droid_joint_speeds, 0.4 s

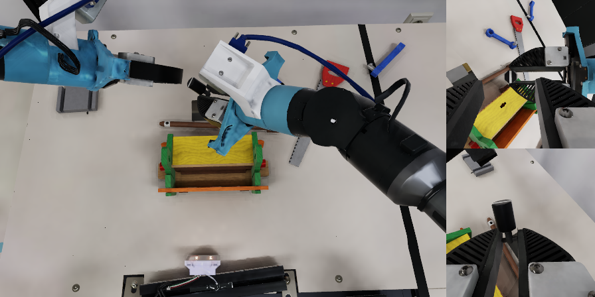R joints 26 88 -59 43 24 -65, 361 -20 171, 51 57 -64, 82 -56 15, 15. L joints -9 95 -78 -57 63 38, 363 44 229, 22 -79 -57, -51 -59 62, 53. Camera 105 -31 619, 34 -1 -94, -3 -100 0

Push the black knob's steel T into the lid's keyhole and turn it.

[0.00, 0.00, 0.00, 0.00, 0.00, 0.00, 1.00, -0.03, 0.01, 0.07, -0.08, -0.09, 0.08, 0.61]
